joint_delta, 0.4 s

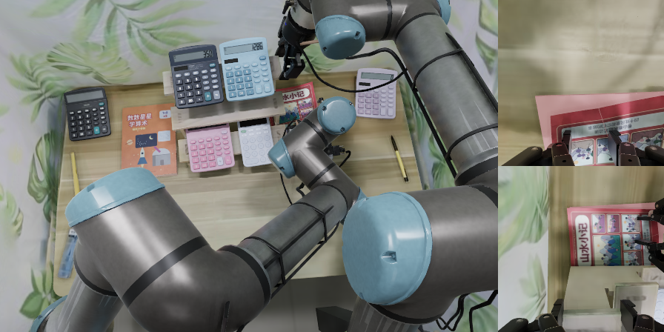R joints 91 -59 72 -103 -78 -91, 695 -101 178, -1 22 -98, -100 -4 0, 64. L joints 35 -51 88 -138 -75 -56, 580 -175 15, 31 0 -95, -3 100 -1, 44. Camera 192 27 922, 31 -3 -95, -9 -100 0

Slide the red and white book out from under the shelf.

R500500500500500500459 L489510484513501489499
